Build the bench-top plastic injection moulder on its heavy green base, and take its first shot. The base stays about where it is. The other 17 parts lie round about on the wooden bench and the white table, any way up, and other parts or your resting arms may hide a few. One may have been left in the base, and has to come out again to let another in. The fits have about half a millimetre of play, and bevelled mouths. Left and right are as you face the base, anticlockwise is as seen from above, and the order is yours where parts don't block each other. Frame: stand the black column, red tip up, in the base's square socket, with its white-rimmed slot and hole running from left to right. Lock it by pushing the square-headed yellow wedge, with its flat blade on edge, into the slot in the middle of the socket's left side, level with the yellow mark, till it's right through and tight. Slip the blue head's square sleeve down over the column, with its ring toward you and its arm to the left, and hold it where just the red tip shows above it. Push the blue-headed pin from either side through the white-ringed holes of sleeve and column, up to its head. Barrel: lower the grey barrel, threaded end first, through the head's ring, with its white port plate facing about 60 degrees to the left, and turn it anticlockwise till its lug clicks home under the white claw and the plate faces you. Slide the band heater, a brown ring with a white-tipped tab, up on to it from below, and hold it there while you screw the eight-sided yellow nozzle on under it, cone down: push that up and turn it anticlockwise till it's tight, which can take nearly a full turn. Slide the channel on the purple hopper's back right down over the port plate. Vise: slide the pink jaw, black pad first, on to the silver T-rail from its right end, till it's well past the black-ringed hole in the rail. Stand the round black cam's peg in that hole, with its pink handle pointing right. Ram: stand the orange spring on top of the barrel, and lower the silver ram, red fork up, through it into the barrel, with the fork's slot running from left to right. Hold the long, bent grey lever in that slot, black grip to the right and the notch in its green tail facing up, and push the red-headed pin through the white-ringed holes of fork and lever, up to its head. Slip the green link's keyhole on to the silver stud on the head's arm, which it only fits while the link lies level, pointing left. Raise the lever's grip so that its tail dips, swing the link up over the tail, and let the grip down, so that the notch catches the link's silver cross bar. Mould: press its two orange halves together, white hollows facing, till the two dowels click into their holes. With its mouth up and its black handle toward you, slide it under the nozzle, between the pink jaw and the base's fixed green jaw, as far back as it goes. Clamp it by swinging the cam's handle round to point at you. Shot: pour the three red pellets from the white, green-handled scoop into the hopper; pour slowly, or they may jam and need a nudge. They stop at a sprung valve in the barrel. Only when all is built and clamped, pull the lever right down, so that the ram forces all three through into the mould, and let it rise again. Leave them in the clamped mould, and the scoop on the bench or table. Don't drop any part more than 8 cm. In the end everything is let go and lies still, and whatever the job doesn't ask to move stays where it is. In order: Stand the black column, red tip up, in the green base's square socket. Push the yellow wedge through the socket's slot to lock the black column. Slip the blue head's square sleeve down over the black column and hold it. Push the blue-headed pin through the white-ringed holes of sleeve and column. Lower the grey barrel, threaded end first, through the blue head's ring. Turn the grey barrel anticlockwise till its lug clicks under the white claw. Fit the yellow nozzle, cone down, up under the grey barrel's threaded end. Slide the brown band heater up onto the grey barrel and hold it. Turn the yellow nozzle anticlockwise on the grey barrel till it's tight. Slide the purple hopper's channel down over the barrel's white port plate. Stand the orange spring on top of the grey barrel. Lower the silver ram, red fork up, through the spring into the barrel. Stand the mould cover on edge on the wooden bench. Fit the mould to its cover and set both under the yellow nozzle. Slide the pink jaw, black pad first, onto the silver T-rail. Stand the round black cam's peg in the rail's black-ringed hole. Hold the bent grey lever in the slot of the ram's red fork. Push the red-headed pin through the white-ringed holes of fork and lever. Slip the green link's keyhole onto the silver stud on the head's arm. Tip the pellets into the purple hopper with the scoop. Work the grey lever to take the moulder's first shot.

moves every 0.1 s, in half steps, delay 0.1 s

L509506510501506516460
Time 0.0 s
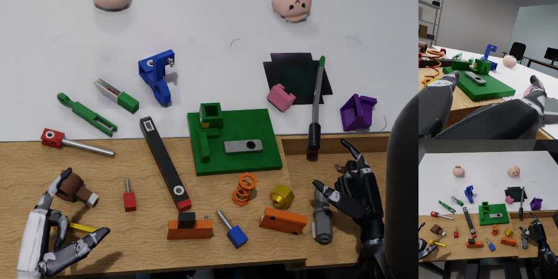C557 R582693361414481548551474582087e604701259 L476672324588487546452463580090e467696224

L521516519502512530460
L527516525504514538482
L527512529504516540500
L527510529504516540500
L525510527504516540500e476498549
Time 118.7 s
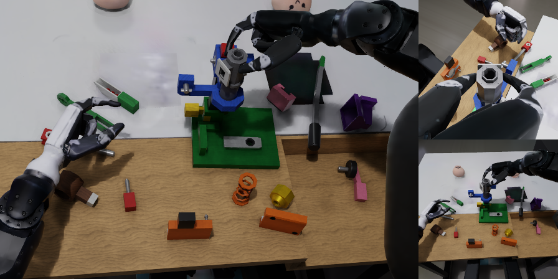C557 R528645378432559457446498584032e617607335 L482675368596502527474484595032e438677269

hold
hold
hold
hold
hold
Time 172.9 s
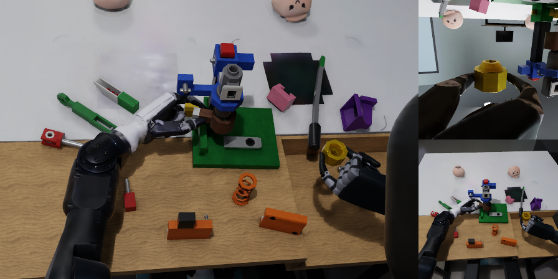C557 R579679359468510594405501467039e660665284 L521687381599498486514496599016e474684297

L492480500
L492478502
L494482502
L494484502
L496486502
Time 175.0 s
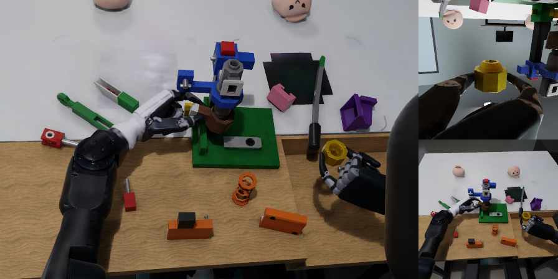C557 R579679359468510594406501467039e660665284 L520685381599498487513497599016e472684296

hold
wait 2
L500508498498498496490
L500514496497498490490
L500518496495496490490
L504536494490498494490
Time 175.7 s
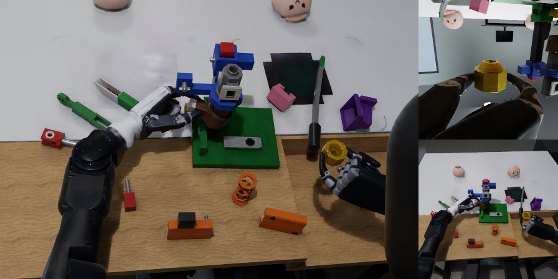C557 R579679359468510594406501467039e660665284 L519682382599493488511494599016e473684296

L506546492488498491490
L504546492488498491490
L504542492488498497490
L504540492488500501490
L502538492490500503490
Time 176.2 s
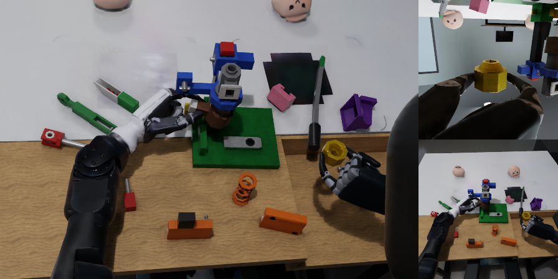C557 R579679359468510594406501467039e660665284 L519683381598485489510494599016e475685296

L502534494490500503490
L502536492490500503490
L502534492492500506490
L502530494494500504490
L502518496
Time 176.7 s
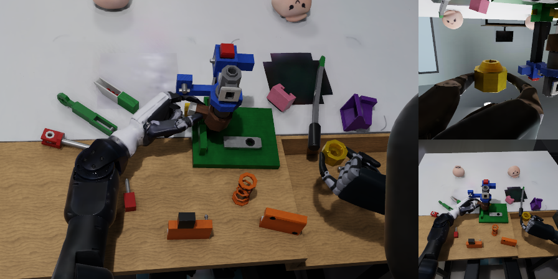C557 R579679359468510594406501467039e660665284 L519685381598485490509496599016e475686295

L502510498
L502504498
hold
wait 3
L502506498498500496490
L502512498497500490490
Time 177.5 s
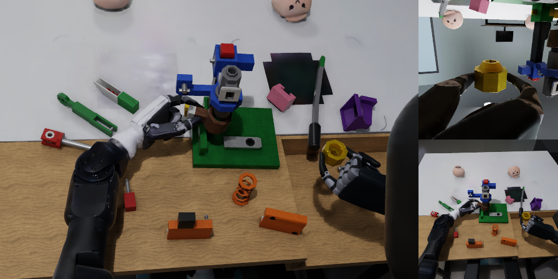C557 R579679359468510594406501467039e660665284 L519687381598485491509497600016e476686295

L504516496495500486490
L506512496497502486490
L504504496499502490490
hold
L500492500
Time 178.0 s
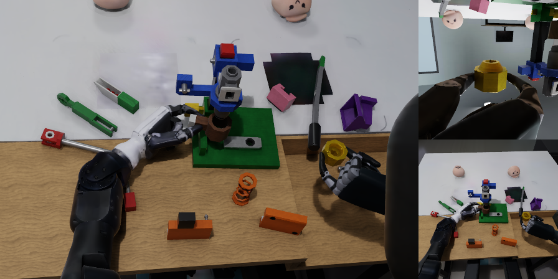C557 R579679359468510594406501467039e660665284 L520692380597478491509503600016e478687295

L500492500
L500492500
L500494500
L500494500
L500496500
hold
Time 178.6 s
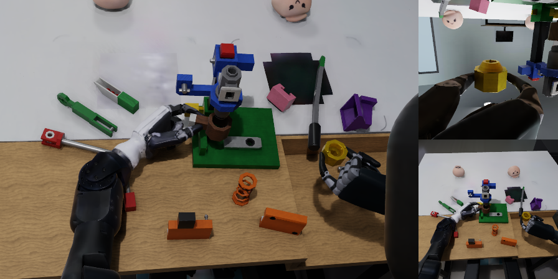C557 R579679359468510594406501467039e660665284 L520691380597477491510502600016e478687295

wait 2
L500494504502498496490
L500488506502498492490
L502488504500500492490
L502496502
L500494500
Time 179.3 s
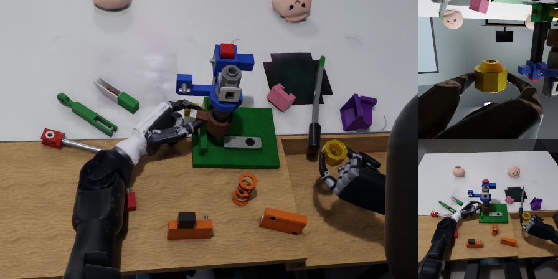C557 R579679359468510594406501467039e660665284 L520689381596473491509500600016e479686296

L500490500
L498486502
L496486502
L494486502
L494486500
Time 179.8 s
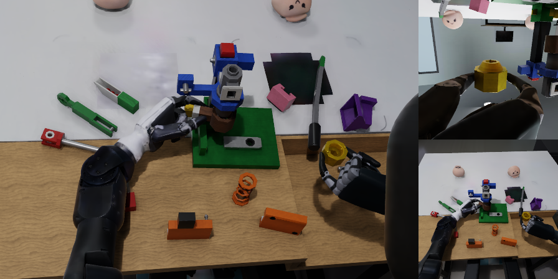C557 R579679359468510594406501467039e660665284 L521685381596472490510499599016e479686296

L494486502
L496482502
L498484502
L498494502
L498504502
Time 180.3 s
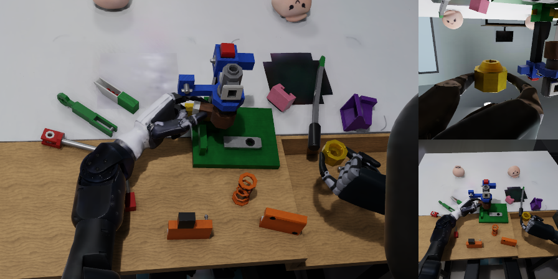C557 R579679359468510594406501467039e660665284 L521682380595472490510499599016e478687295

L498504502
L498504502
L498504502
L496502502
L496502502
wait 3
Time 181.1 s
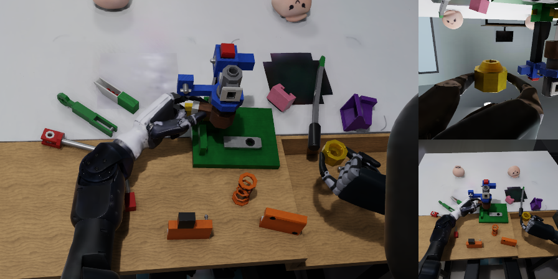C557 R579679359468510594406501467039e660665284 L520682381596472491510500600016e478687295

L500490498500498500490
L502482498
L502476496500496500490
L502476496
L502476496
L502474496
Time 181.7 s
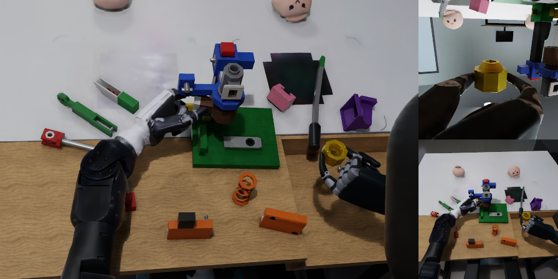C557 R579679359468510594406501467039e660665284 L521678380596472493507501600016e477688293

L502480496
L502488496
L502496498
hold
hold
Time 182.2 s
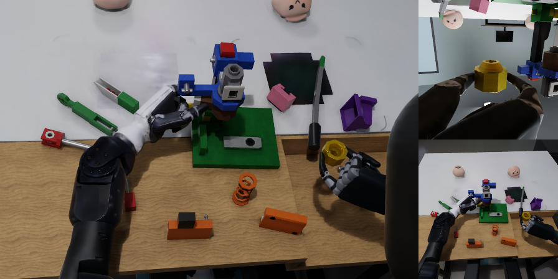C557 R579679359468510594406501467039e659665284 L521675380596473493507501600016e477688293

R473508511494512500490
R447516523488522497490
R439510515490516501490
R429502516492516504490
R427508524490524501490
R435502519494516502490
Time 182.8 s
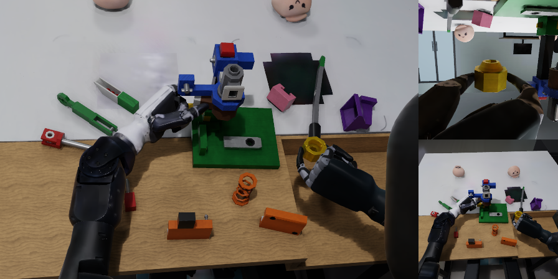C557 R571684364486520597401502485039e651672288 L521675380596473493507501600016e477688293

R427500516496514504490
R427508524494524500490
R433504521496520502490
R419502516498516504490e418522542
R421508522500522500490e408518543
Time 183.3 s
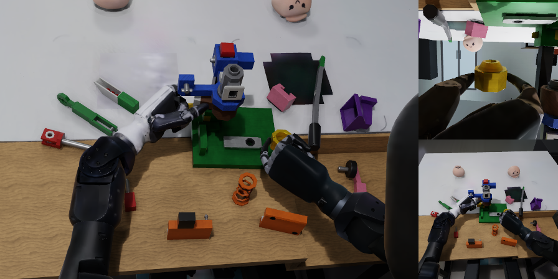C557 R557688369504526596400503503039e634681295 L521675380596473493507501600016e477688293

R427502526502520500490
R419496524508518502490
R421500522510518502490
R421504516508514502490
R439500509506508502490e431502517
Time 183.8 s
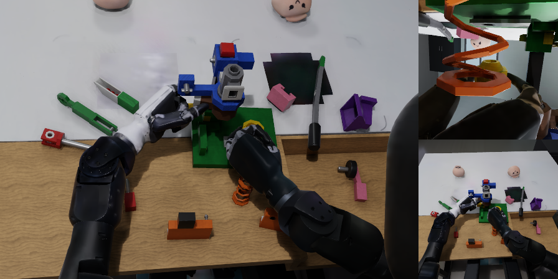C557 R544691376523522595403505523039e615685301 L521675380596472493507501600016e477688293

R452494508508506502490e447498515
R461488512512508503490
R467490512510508501490
R470496506506504500490
R474494505506504500490
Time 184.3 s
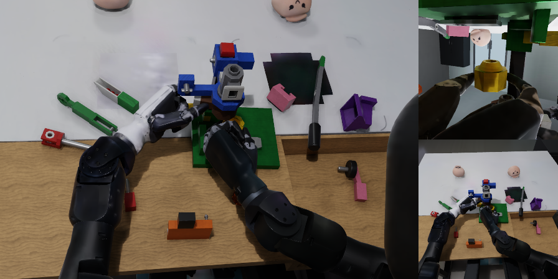C557 R536691378530517594405504530039e603686303 L521675380596472493507501600016e477688293

R478492505506504500490e477488517
R478494505506504500490e479486519
R482490509508502500490
R486490509506502500490
R490494503
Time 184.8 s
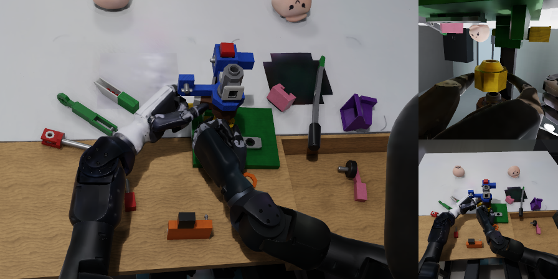C557 R532690379533513594406502533039e598684305 L521675380596472493507501600016e477688293

R494494502
R498496500
R498496500
R498496500
R498496500
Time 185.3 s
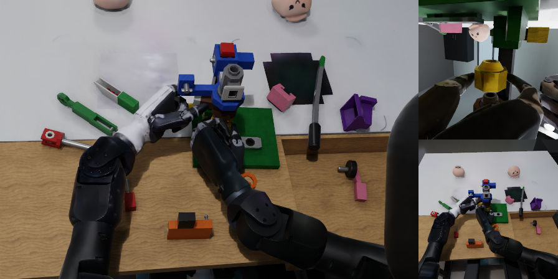C557 R531691380533512593406503533039e596684305 L521675380596472493507501600016e477688293

hold
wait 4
R500494502
R500488502500502502490
R500490502
R498494500
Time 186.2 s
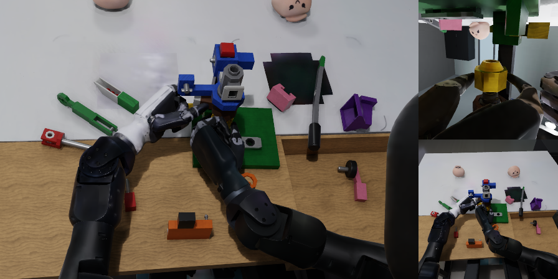C557 R531689380534511593406502534039e596684306 L521675380596472493507501600016e477688293

R498492500e505488516
R500490500e507486518
R498482502
R502482504
R502484502
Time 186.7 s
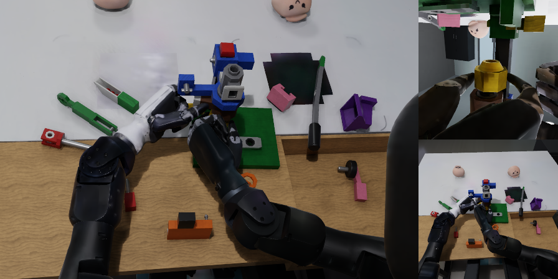C557 R529687379534512593406501534039e596682308 L521675380596472493507501600016e477688293

R502478502
R500480504
R498490502
hold
hold
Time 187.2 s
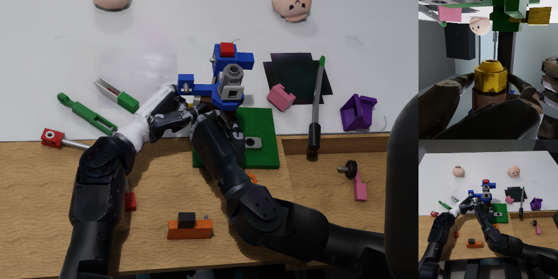C557 R530685380534511593406502534039e597681309 L520675380596472494507501600016e477688293

hold
R500498500500482500490
R500498502502466500490
R506494502504458498490
R514496505504460496490
R514496507504460498490
R514496507504460498490
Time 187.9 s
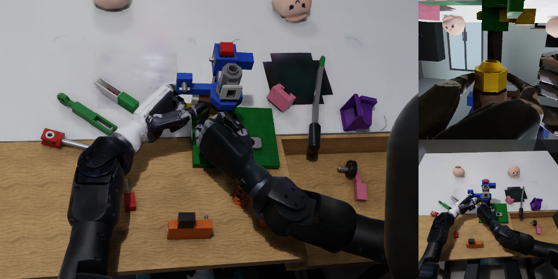C557 R529685380507511599400502506039e609677312 L520675380596472494506501600016e476688293

R514496507504460498490
R514494509502460498490
R514494509502462498490e534478510
R511494511502462498490e522482507
R510498508500462500490
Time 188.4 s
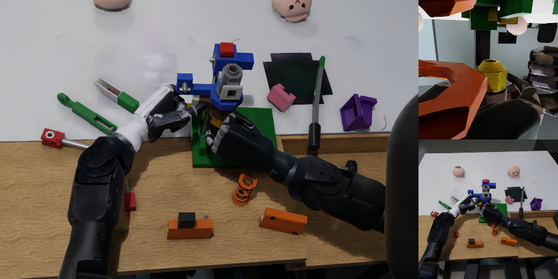C557 R530684380470510595405502470039e619670316 L520675380596473494507501600016e476688293

R508498508500462500490
R505496510502462498490
R505492510502462498490
R503490512502462500490e463478526
R501490512502460500490e444478529
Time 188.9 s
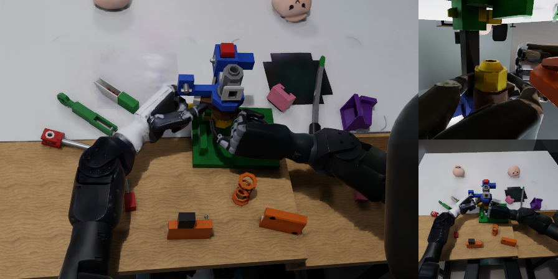C557 R530684380439511578421502438039e619665320 L520675380596473493507501600016e477688293

R498494510500478500490
R492492508
R496494504
R500494504
R500494504
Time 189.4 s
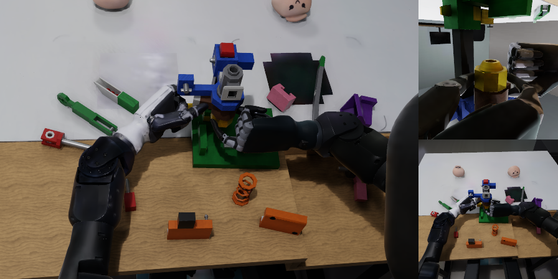C557 R530684380428511569431503427039e612663323 L520675380596472493507501600016e477688293

R500494502
R500494502
R500496502
R500496502
R500496502
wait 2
R500498502500500502530
R500498502500500502530
R500498500500500500521
R500514492498498496506
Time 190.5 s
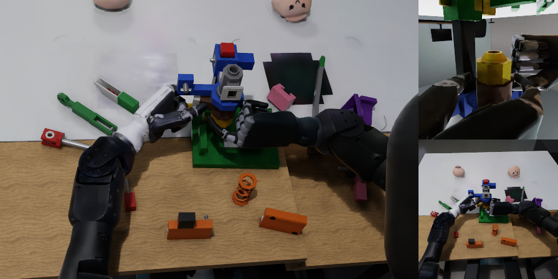C557 R530681382428508569431501428056e612662324 L520675380596472493507501600016e477688293

R502516494
R502514496
R500508496
R500506498
R500504498
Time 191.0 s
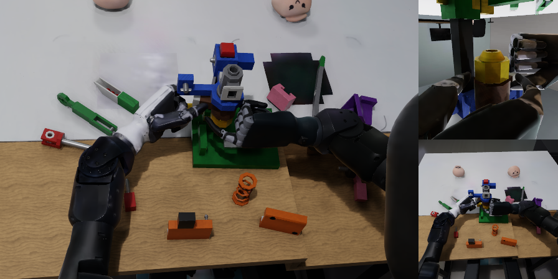C557 R530681381428508569431501428058e613662324 L520675380596472493507501600016e477688293

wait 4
R515490487
R531480472
R544476468
R547480472498502500500
R541482480
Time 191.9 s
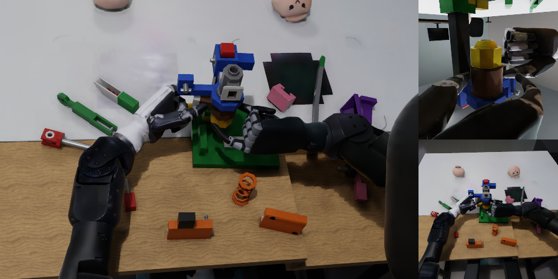C557 R532679376427508568432501427058e619662322 L520675380596472493507501600016e477688293

R533478486489504513500
R524470491481506525500
R516474491475504527500
R510478491475502527500
R506486494485502517500
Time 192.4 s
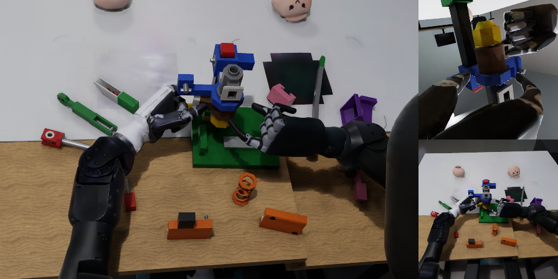C557 R539672373428507569431482430058e627664317 L520675380596472493507501600016e477688293

R502498496494500508500
hold
R502496500
R500494500
R500494500
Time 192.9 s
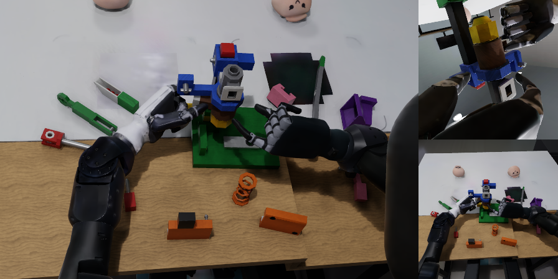C557 R539671372428506569432476431058e628666316 L520675380596472493507501600016e477688293

hold
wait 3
R500498500e500500500
R498492498496500504500e500502498
R494486496493500512500e498504498
R492480492489500517500e496508496
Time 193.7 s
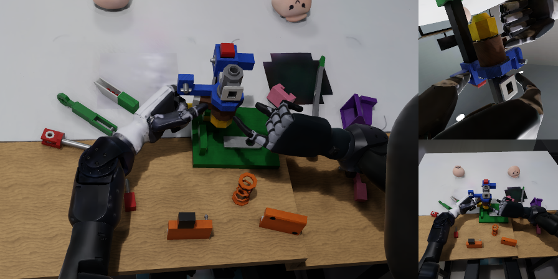C557 R540670372428506569432474432058e628666316 L520675380596472493507501600016e477688293

R491474490487500521500e494510494
R489468487483498525500e492514494
R491464488478498531500e488516491
R493462490476498535500e488518491
R494460492474498537500e487520489
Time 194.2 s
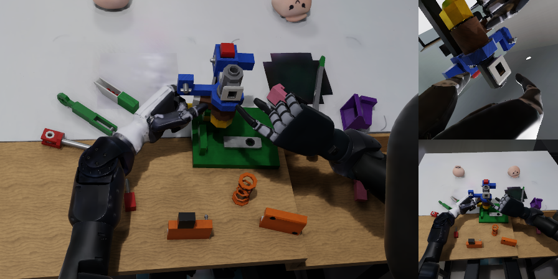C557 R538662371427501568442448438058e626669314 L520675380596472493507501600016e477688293

R498458492470498541500e487520489
R502458494468498544500e485522487
R506464498466498544500e485524485
R510470502462498546500e483524483
R514476507460498548500e483524483
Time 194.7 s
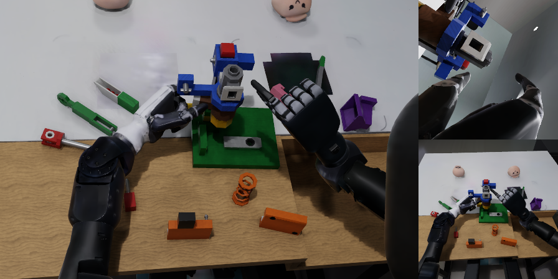C557 R540651371428493569468415458058e623673312 L520675380596472493507501600016e477688293

R517482511458498548500e481526481
R517492513456496548500e481526481
R517502513454496546500e481526481
R515512515454496546500e481524479
R515522515452496546500e481524479
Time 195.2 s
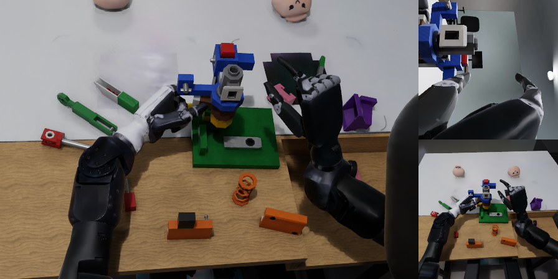C557 R545648375430490571509401495059e619679308 L520675380596472493507501600016e477688293

R511530513452496544500e481524479
R507536510452494542500e481522479
R502542508452494540500e481522479
R498548504452494538500e481522479
R492550500454492536500e481520479
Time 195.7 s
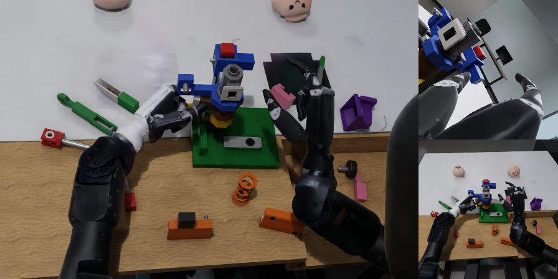C557 R549657380430495571544418537059e615683303 L520675380596472493507501600016e477688293

R488550495456492534500e481518479
R482552491458492530500e483516481
R479548487463492528500e483516483
R479544485467492524500e485514483
R479540485469492522500e487512485
